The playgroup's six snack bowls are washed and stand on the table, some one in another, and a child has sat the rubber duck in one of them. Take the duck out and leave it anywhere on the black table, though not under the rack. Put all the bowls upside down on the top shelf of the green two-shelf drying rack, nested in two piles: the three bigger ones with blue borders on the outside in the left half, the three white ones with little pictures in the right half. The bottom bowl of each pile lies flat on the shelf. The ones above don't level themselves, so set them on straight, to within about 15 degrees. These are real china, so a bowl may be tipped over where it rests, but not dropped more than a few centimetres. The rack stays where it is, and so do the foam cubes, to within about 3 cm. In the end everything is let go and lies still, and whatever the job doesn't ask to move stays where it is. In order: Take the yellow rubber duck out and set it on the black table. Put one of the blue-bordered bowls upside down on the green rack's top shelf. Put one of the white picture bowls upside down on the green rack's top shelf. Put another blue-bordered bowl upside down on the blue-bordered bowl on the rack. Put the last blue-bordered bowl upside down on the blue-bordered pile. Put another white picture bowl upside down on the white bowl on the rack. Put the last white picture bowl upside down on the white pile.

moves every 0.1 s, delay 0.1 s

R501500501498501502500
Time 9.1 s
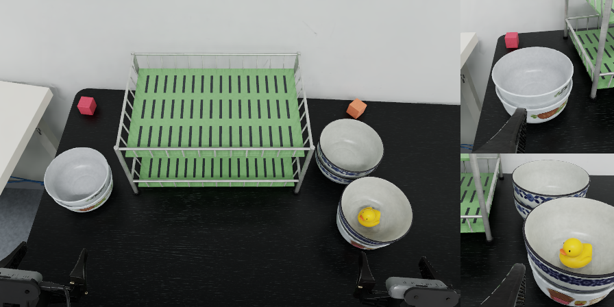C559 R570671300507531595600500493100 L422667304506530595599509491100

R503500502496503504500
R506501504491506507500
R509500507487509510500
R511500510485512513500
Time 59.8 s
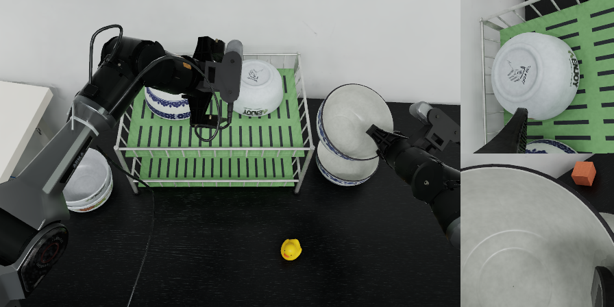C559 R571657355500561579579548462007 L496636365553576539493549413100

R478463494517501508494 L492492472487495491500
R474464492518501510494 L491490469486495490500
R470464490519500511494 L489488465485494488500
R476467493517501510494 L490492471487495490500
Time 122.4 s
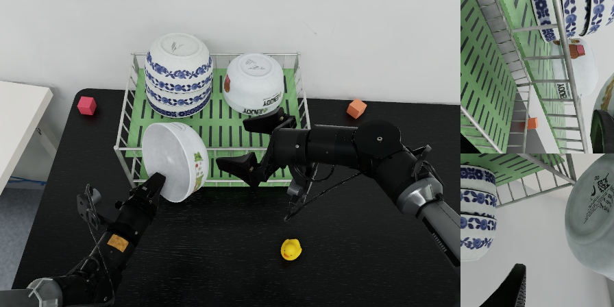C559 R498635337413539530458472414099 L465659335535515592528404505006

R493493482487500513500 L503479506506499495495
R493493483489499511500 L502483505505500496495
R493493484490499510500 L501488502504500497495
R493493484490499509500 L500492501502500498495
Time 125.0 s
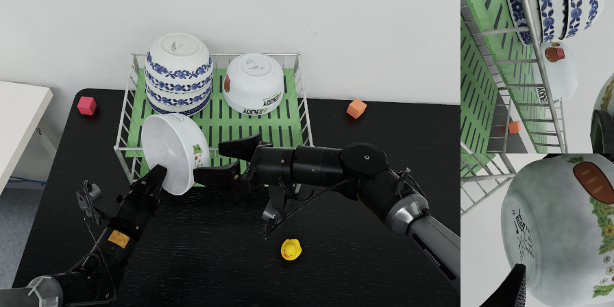C559 R488632328406526522468446423099 L467654337536508593523403500006

R491504510
R490504510
R491505510
R492504510
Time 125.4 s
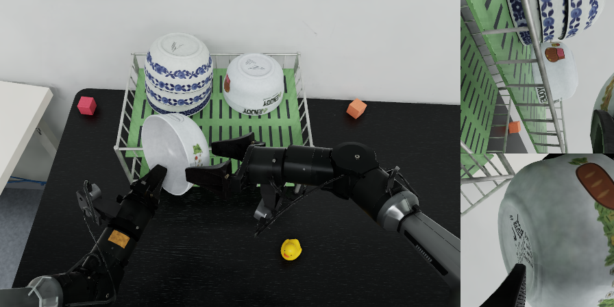C559 R485633329406525522468446423099 L467654337536508593523403500006

R493504510
R492504509
R495503509
R497503508
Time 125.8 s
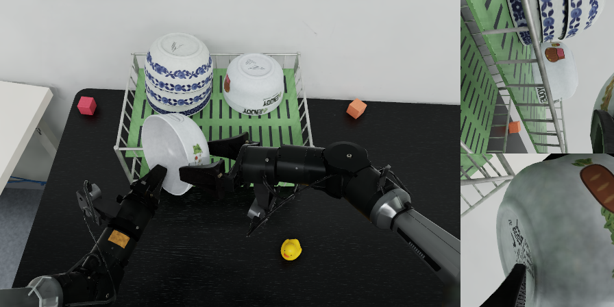C559 R483634329406525522467446423099 L467654337536508593523403500006

R499502508
R499502508
R499502507502501499460
R499503507502501499460
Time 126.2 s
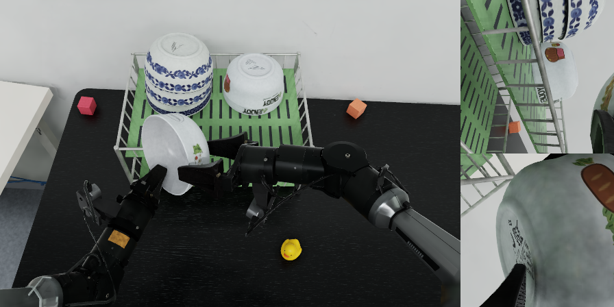C559 R483634330406526522467446423092 L467654337536508593523403500006

R498501504501500500465
R498498499501499500476
R498498499501499500476
R498499499501499500476
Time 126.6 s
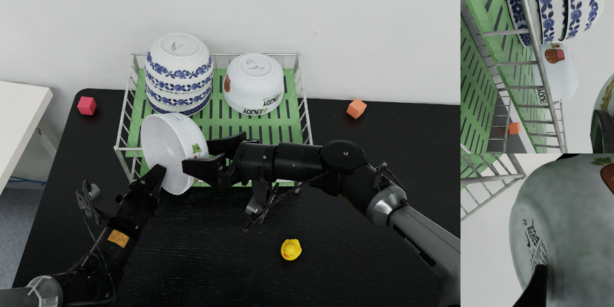C559 R483635332407526524465447423075 L466654337535508593523403500006

R499499499
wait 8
L501500500500500500520
L500500500500500500520
L500501500500500501514
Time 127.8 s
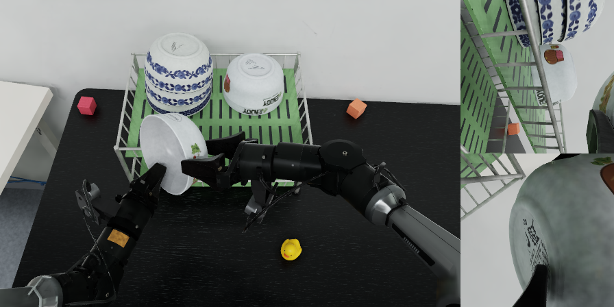C559 R482635331406527523466448421075 L466653337535507593523403499024

R502498502 L499503499
R502497502 L499503499
R502498502 L499503499
R502498502 L499503499
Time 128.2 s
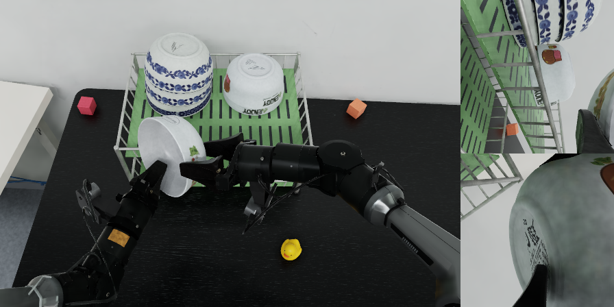C559 R482635331406527522466448421075 L467653337535507593523403499025

R502497502 L495501494499500499515
R502496502 L491499488498500497515
R504496504502501500490 L479497481496498494507
R505496506506501498490 L471497476494496492500
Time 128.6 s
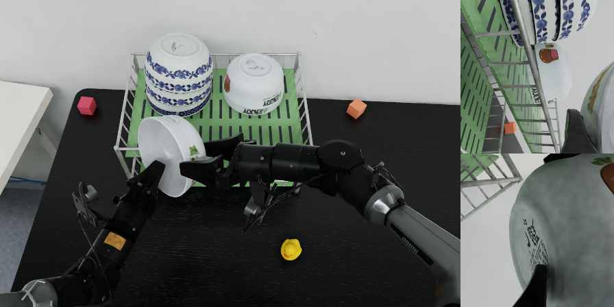C559 R482635331406527522466447422075 L464651334536506593521402498039

R505496505506501498490 L476501482494497494500
R509495508510501494490 L472504493495494496500
R514495513514501491490 L466504501496491497500
R514494513514502491490 L468504503496491498500
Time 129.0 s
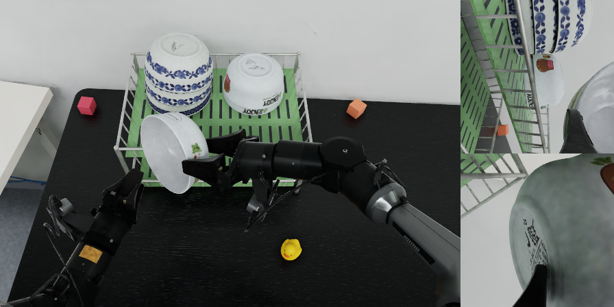C559 R483635333407529523465453419075 L456650330531507595514401502039

R516494515515502490490 L465505505496489498500
R518493518517503489490 L461505507496487498500
R516493517516503490490 L464505507496488498500
R519492520518504488490 L467505506496488498500
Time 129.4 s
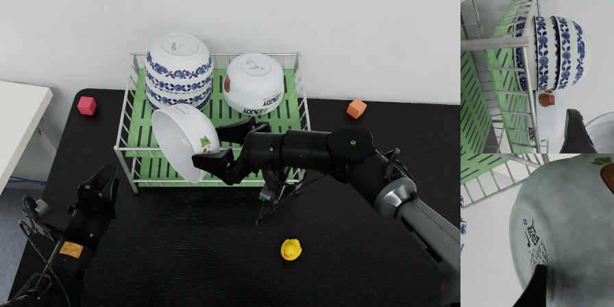C559 R488634337411536528461471413075 L443649333517508598512401506039

R521491523520504486490 L468504506496489498500
R524489525522504484490 L476504504497492499500
R525488527523504483490 L486503502498495499500
R525487528524504483490 L495501501
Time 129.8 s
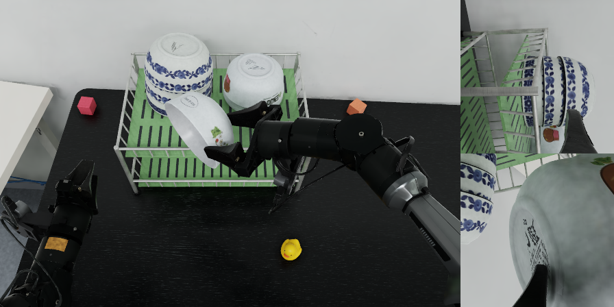C559 R494632342417543536458494409075 L435650335508511599510401510039

R525486528524504483490 L497501501
R524486528524505483490 L497501501
R524485529524505483490 L498501501
R525485530524505482490
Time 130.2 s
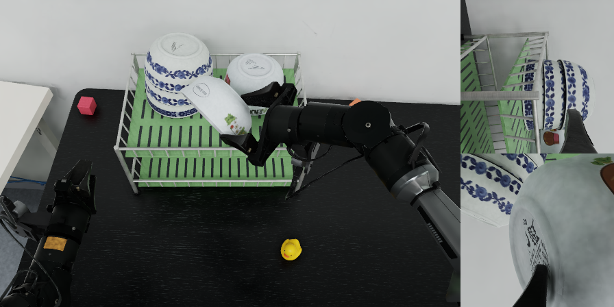C559 R500630349426549546459521411075 L435650335507511599510401510039

R525485530525504482490
R525487532524504481490
R525489533524504481490
R525492534524505481490
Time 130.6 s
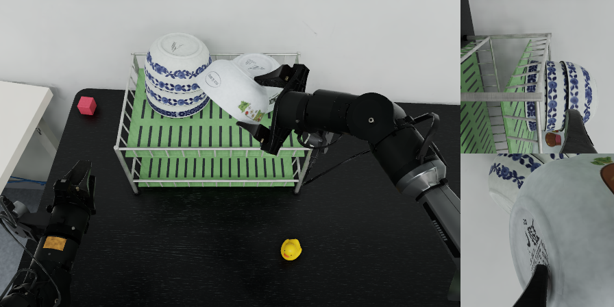C559 R507627356436552557466547419075 L434651335506512599509401511039

R524495536523505480490
R523498538523504479490
R523499539523504479490
R521501540523503479490
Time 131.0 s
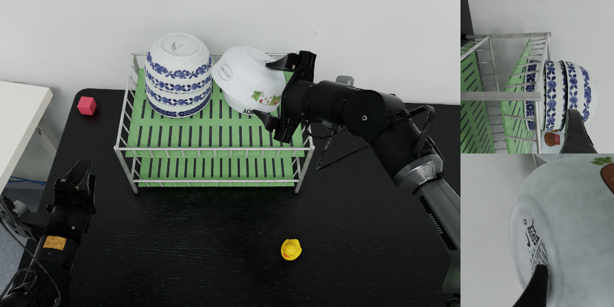C559 R513629364449553567477567429075 L434651335507511599509401511039

R519502541524503479490
R515505541524502478490
R512507542524502478490
R507510539523500480490
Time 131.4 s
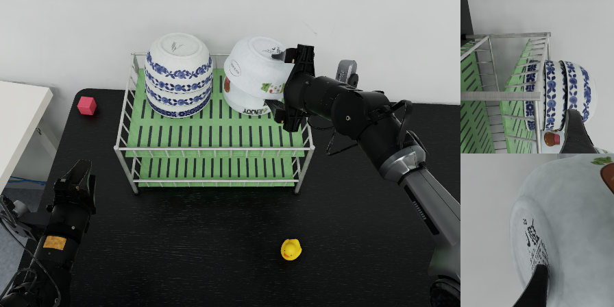C559 R518635375461551577493582443075 L434651335507511599509401511039

R501511533521499483490
R498508526518498486490
R496506519515498490490
R495502514512498494490
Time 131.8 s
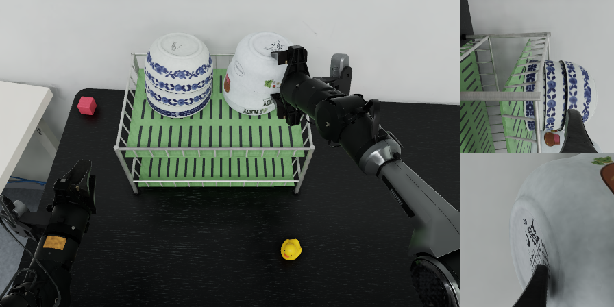C559 R519642383468547582508588453075 L434651335507511599509401511039

R494500511511498496490
R494499509510498497490
R494498508510498497490
R494497508510498497490
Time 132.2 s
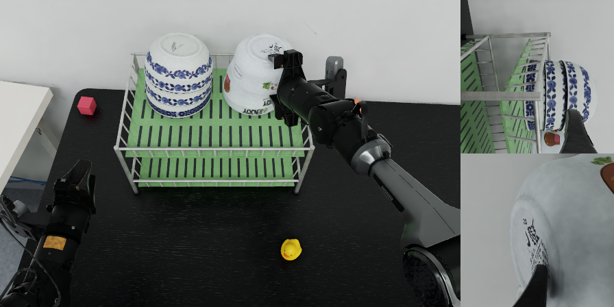C559 R519645385469545583510589455075 L434651335507511599509401511039

R494497507509498497490
R495497507509498498490
R495495506508498498490
R495492505508498499490
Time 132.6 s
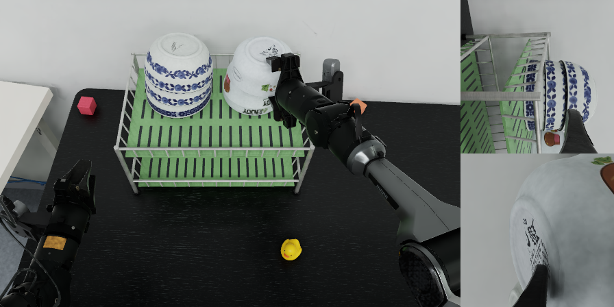C559 R518648386469545584511589457075 L434651335507511599509401511039

R496490504508498499490
R496490504508498499490
R496490504508498499490
R496490504507498499490
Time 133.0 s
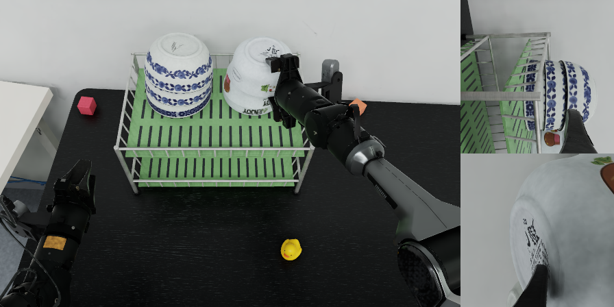C559 R518648387469544584512590458075 L434651335507511599509401511039

R496490503506499499490
R498492502505499500490
R499495501
R500498501
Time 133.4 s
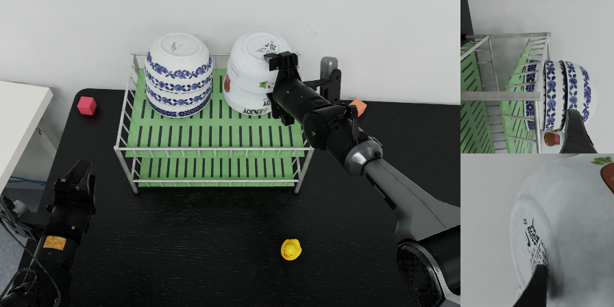C559 R517646388468540586513592462075 L434651335507511599509401511039

hold
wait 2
R499504500499500500490
R498508500498500500490
R495515500497499499490
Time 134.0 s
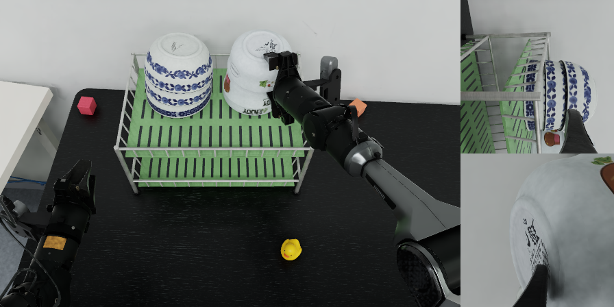C559 R517646388468539586513592463075 L434651335507511599509401511039

R494523500496499499490
R495524500497499499490
R497522500
R499514501
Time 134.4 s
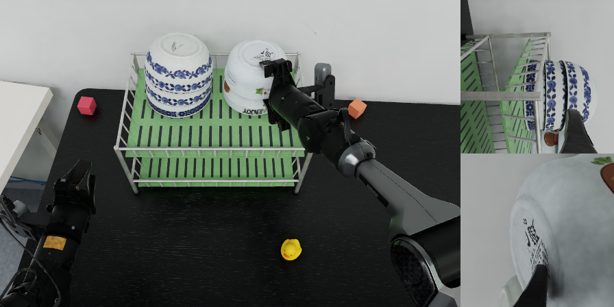C559 R516652388468542585514591461075 L434651335507511599509401511039

R500511500
R500509499
R501508499
R501508499
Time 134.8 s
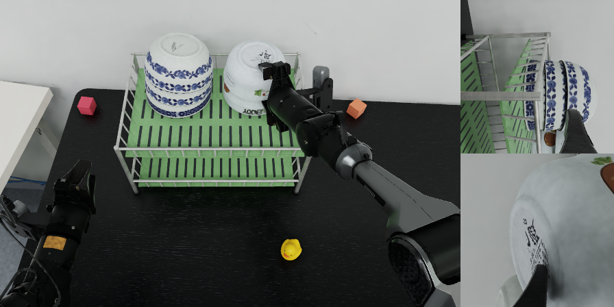C559 R515653388468540586514591462075 L434651335507511599509401511039

R501508499
R501507499497501500514
R501507499497501500513
R501506499498500499510
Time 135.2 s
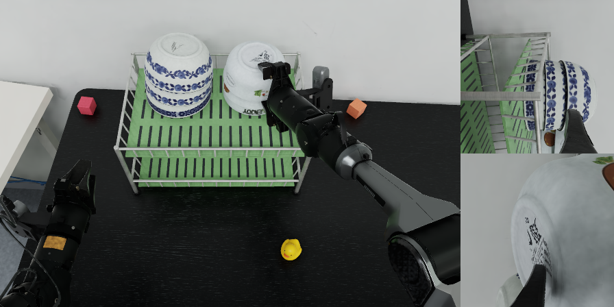C559 R515654388468540586514591462082 L434651335507511599509401511039

R501506499
R501506499
R501506499
R500506500496500499500
R500506501494500498500
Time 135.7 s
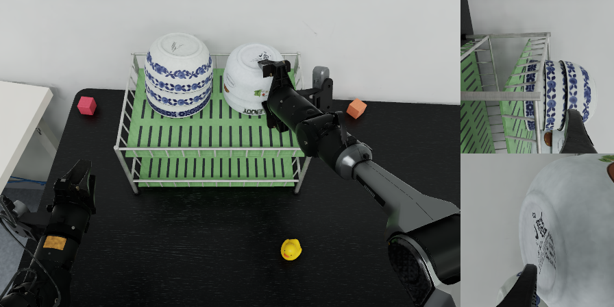C559 R515654388468541585514591461087 L434651335507511599509401511039

R500507502489500496500
R499505503486499495500
R500501500485499495513
R501497497484499495513
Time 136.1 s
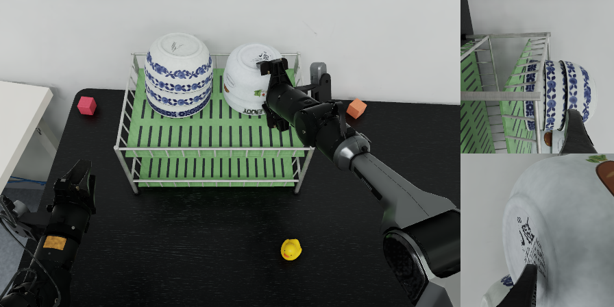C559 R515655389469553579518584450093 L434651335507511599509401511039

R503484493488499496506
R505471490491499497500
R509466479495499499500
R513462468
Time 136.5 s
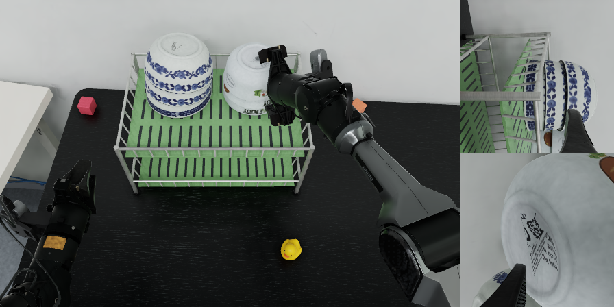C559 R516650386471564571522577440099 L434651335507511599509401511039

R514468464
R512479467
R509490472
R506495477499499499500
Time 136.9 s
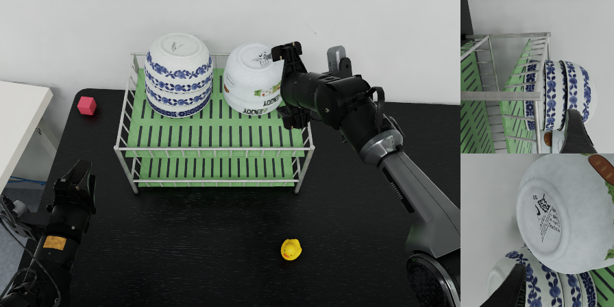C559 R520641376470564571522577440099 L434651335507511599509401511039

R505495481
R504494484
R503495488
R502495490
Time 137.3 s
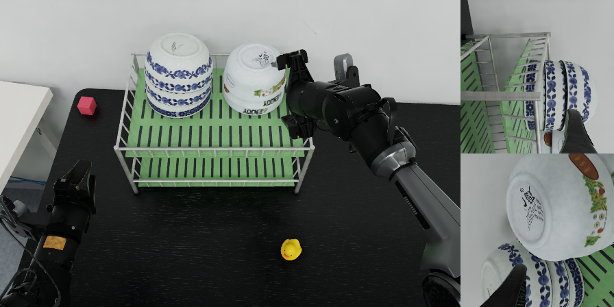C559 R522641371470564571523577440099 L434651335507511599509401511039

R502495490
R503495489
R503495488
R503496489
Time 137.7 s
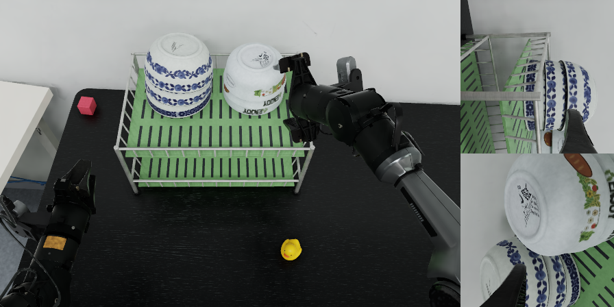C559 R522640368470564571523577440099 L434651335507511599509401511039

R502497492
R501497495
R500497496
R500497497
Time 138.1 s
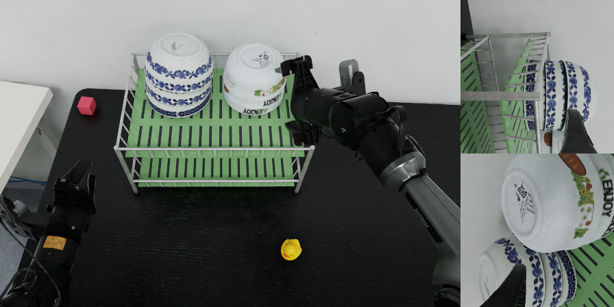C559 R523640367470564571523577440099 L434651335507511599509401511039

R500497497
R500496497
R500497497
R500498498
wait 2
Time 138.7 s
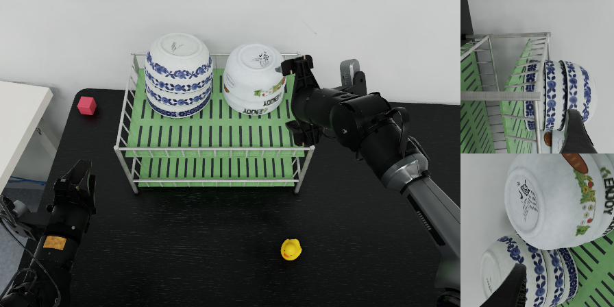C559 R523639367470564571523577441099 L434651335507511599509401511039

hold
hold
hold
hold
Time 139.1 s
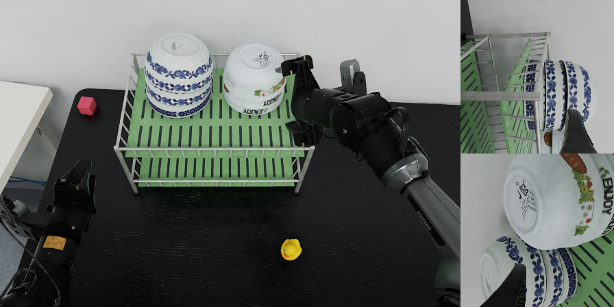C559 R523639366470564571523577440099 L434651335507511599509401511039

hold
hold
hold
hold
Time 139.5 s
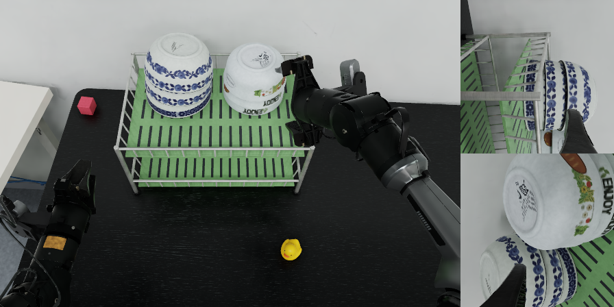C559 R523639366470564571523577440099 L434651335507511599509401511039

hold
hold
hold
hold
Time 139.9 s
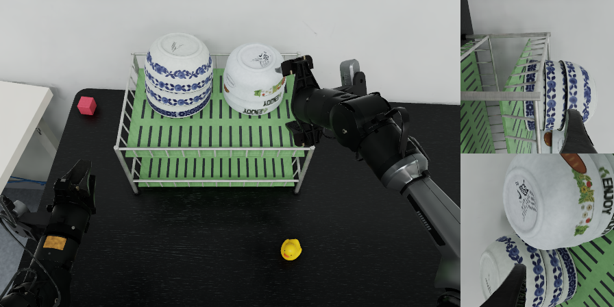C559 R523639366470564571523577440099 L434651335507511599509401511039

done
